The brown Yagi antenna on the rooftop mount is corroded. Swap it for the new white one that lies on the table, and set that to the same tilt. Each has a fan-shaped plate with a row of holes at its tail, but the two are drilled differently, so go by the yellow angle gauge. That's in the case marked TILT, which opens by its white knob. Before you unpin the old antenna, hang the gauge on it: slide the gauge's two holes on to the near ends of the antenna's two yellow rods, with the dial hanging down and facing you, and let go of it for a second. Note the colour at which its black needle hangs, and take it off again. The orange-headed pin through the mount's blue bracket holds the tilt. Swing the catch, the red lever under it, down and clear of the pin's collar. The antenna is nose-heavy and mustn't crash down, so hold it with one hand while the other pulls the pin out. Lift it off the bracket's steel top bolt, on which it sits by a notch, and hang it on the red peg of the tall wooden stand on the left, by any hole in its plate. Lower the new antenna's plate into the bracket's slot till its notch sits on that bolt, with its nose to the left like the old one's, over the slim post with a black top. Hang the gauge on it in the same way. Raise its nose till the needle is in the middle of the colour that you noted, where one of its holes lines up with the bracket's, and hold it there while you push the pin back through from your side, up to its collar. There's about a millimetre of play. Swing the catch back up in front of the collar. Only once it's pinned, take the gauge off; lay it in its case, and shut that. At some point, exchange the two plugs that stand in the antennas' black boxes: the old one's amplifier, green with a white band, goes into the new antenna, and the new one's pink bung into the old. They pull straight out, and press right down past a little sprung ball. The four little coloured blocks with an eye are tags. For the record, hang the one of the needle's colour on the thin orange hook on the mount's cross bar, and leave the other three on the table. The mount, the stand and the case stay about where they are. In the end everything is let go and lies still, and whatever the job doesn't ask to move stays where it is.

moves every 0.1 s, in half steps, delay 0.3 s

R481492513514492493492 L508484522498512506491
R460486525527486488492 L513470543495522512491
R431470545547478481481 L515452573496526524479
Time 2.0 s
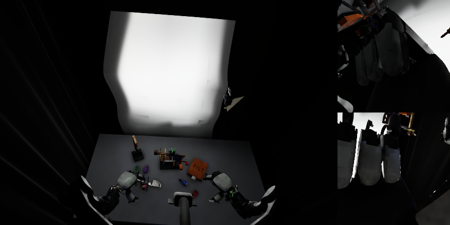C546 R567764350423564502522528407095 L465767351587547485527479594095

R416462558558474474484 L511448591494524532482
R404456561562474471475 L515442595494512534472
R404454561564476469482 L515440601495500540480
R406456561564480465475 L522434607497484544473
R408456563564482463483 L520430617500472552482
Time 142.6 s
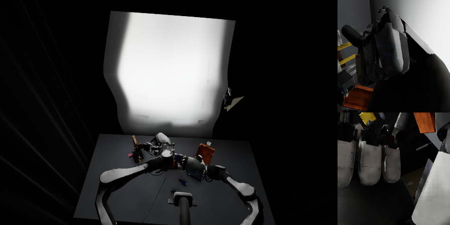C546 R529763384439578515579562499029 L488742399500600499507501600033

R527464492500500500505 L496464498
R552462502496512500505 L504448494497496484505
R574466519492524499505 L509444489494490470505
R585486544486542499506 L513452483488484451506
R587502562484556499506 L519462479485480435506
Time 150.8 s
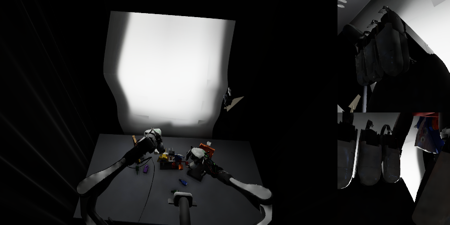C546 R539767391418557497501497400033 L496721391578562493487526596037

R517454485463526539500
R494456478453528549500
R480460475448528554500
R474464476446526554500
R468470472444522554500
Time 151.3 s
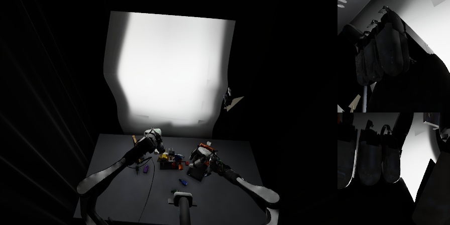C546 R544759389407538499491476403033 L496721391578562493487526596037

R464476469442518554500
R461474465442516556500
R461472463442516558500
R463468465442516558500
R466468466444514556500
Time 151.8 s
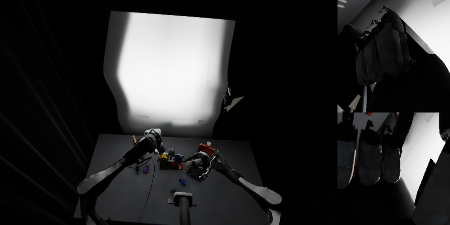C546 R536750383401491514496430429033 L496721391578562493487526596037

R464470467444510558500
R462472471442510560500
R458480477442510560500
R454486479442508560500
R451498485442508560500
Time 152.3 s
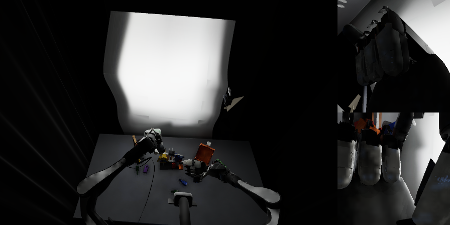C546 R529741377420457542531411467033 L496721391578562493487526596037

R449506490444508560500
R445514494444508562500
R441516494444508562500
R442518496446508564500
R439516494447508566500
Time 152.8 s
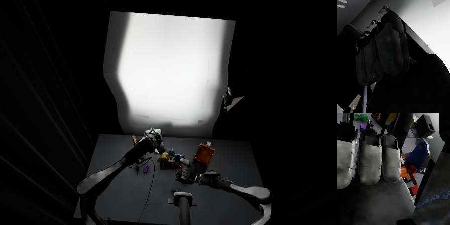C546 R520738376452451573572431501033 L496721391578562493487526596037

R440514496447508568500
R438510496449508568500
R438506496453510566500
R437504494455510565500
R449504492466506551500
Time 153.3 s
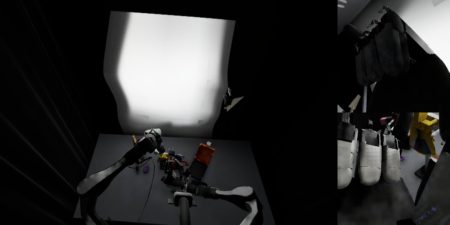C546 R510740378483473595598483512034 L496721391578562493487526596037

R459500489478502536500
R477500492489500517500
R490498497496500506500
hold
hold
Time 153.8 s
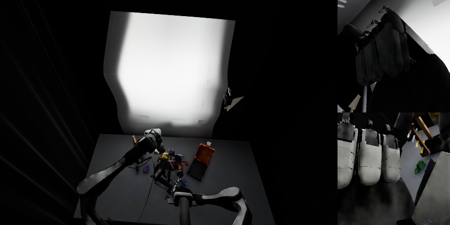C546 R500742378496498600596526504034 L496721391578562493487526596037

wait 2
R503498516
R506500530500502498500
R505500538
R503500538
R500500534
R498500528
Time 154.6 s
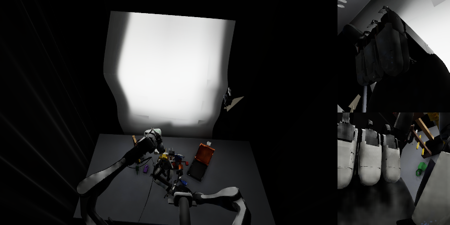C546 R501742382497500600596528503034 L496721391578562493487526596037

R497500516502500500473
R496500506502500500473
R496502500502500500481
R500502500500502498494
R500502500500500500494
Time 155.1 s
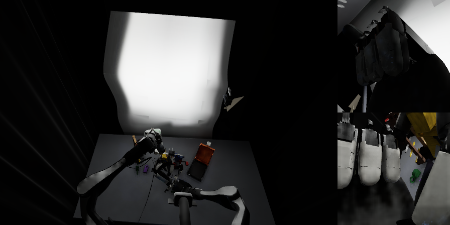C546 R501742387497498600596527503018 L496721391578562493487526596037

R500502500500500500494
hold
hold
hold
hold
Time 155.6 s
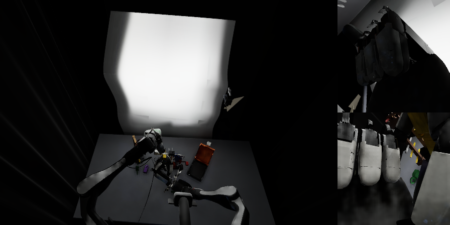C546 R501742387497498600596527503018 L496721391578562493487526596037

R503502484
R508504467
R507504457
R505504456
R505500458498500498490
R505498460500498498490
R517492461517488479490
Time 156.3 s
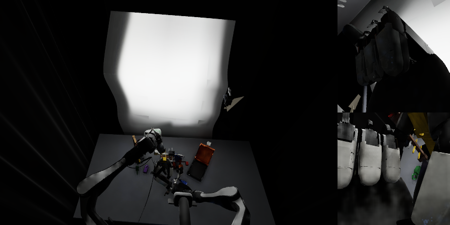C546 R501742382498497600596527503018 L496721391578562493487526596037

R529488460531480460490
R548490468544478443490
R560492476548480436490
R563492483553482434490
R561490488556482436490
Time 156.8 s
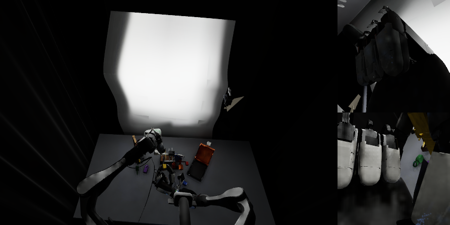C546 R502741370485485598598508516018 L496721391578562493487526596037

R562492498558484436490
R565494505560486436490
R565496513560488438490
R563496518562488439490
R560500522562488441490
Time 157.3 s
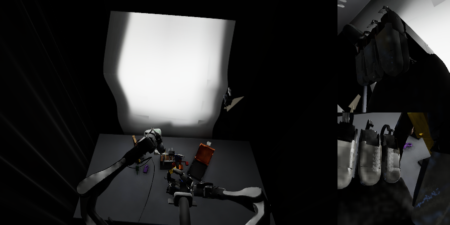C546 R512742364452461578582447524018 L496721391578562493487526596037

R560504528564488443490
R558510532564488445490
R554514532562488445490
R550520532562486445490
R548522533562482445490
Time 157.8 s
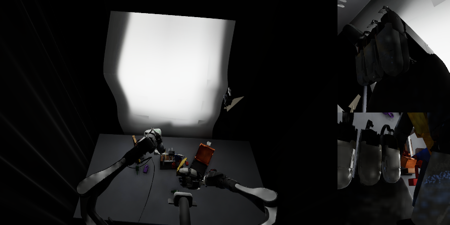C546 R524744365421460546542410495018 L496721391578562493487526596037

R544526533562480447490
R542526533563478449490
R536526533563474451490
R534526532561472452490
R534522534561472454490
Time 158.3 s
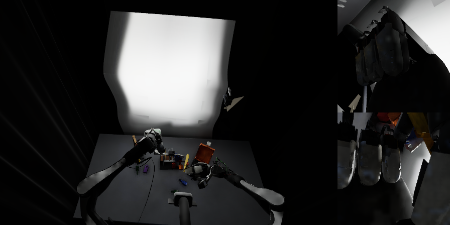C546 R535752370402487514504414449018 L496721391578562493487526596037

R536520531561468454490
R542518529557466452490
R546520525555464454490
R544520521553460454490
R543522519553454454490
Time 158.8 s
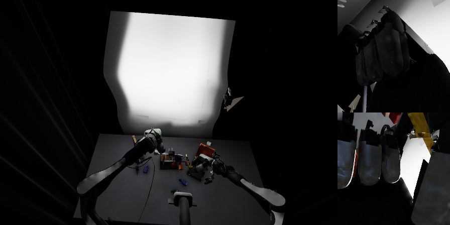C546 R545760377405531490494453412018 L496721391578562493487526596037

R541526517549450452490
R537528519545448455490
R530528524543446455490
R526532528541444455490
R519530541539444457490
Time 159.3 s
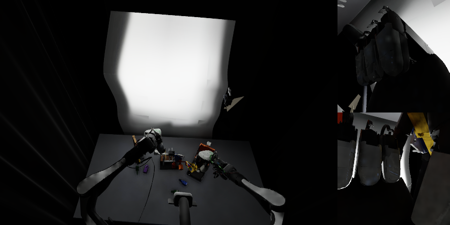C546 R556765382434573481521494402018 L496721391578562493487526596037

R512528551539442457490
R504528558535442459490
R498528558531444460490
R493522549524458470490
R490516535515472479490
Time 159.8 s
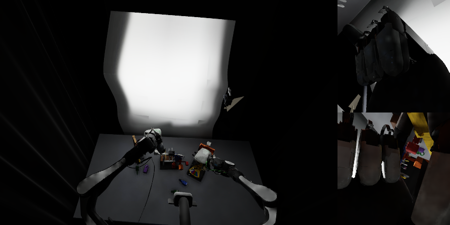C546 R563772391479597489566506425018 L496721391578562493487526596037

R493508517505486492490
R495500508
R496498502
hold
hold
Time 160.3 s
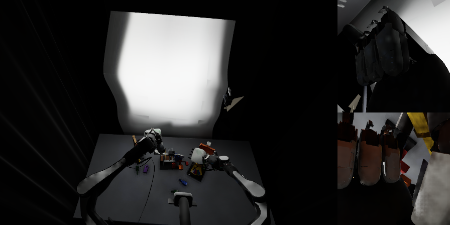C546 R562777399501600501584500446018 L496721391578562493487526596037

hold
R504510500502500498490
R508524497502498496490
R506532496
R504536496500498496490
R498532496
R496530496
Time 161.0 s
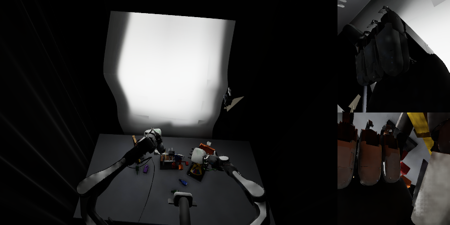C546 R563778400501600502585500447018 L496721391578562493487526596037

R496518496
R498510498
hold
hold
hold
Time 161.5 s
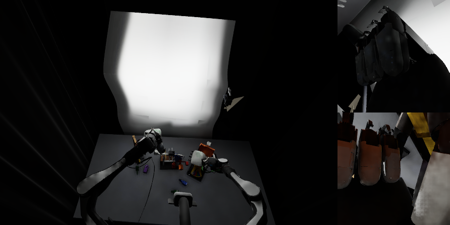C546 R563784399503600502585499448018 L496721391578562493487526596038

hold
R500502498500500500523
R500500498500500500523
R500500500500500500517
R500500500500500500512
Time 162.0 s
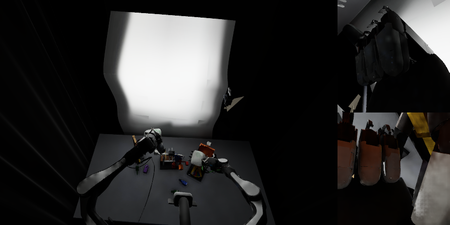C546 R563784399503600502585499448018 L496721391578562493487526596038

R500500500500500500508
R500500500500500500507
R500500500500500500506
R500500500500500500505
R500500500500500500505
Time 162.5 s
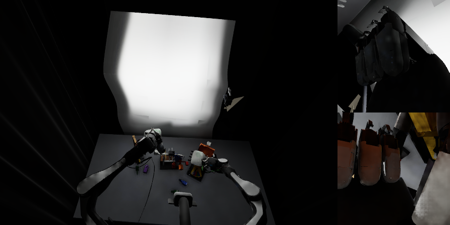C546 R563784400502600502585499447031 L496721391578562493487526596038

R500476500500500500505
R500454500500502500505
R503430510504500502506
R511420519506500502506
R535410540510502501513
R554400560514506501513
R555398570516508501516
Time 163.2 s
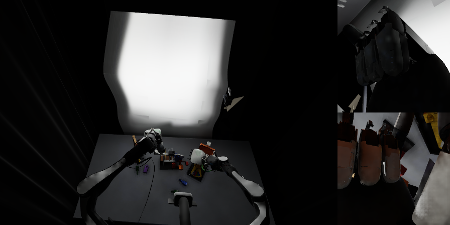C546 R562776399502600502585499448032 L496721391578562493487526596038

R555400572516508501513
R547422567520504493510
R545442565523502484508
R532468550519500483506
R519484537513498485506
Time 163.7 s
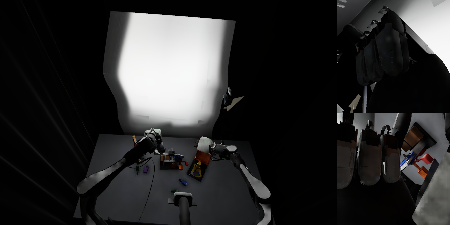C546 R573755412503599512583504445043 L496721391578562493487526596038

R505494520505498492505
R499498508502500498505
R496498502500500500505
R500500500500500500505
R498500500500500502505
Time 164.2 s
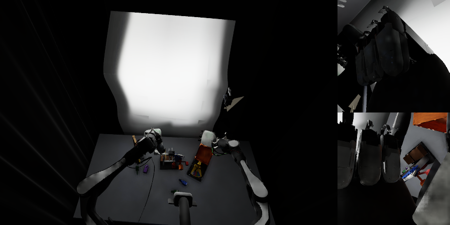C546 R579749421514596523584501446045 L496721391578562493487526596038

R500516500500498502505
R502530502498498500505
R504542502496498498505
R502542506498500498505
R500536506498500500505
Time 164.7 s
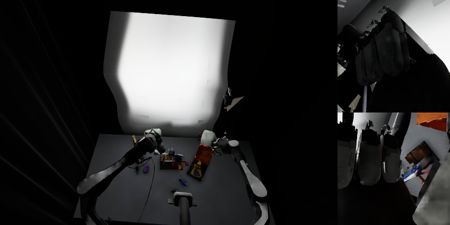C546 R579750422513596523584502446045 L496721391578562493487526596038

R500532504498500500505
R498518502500500500470
R498508500500500500470
R500502500500500500478
R502502500500500500492
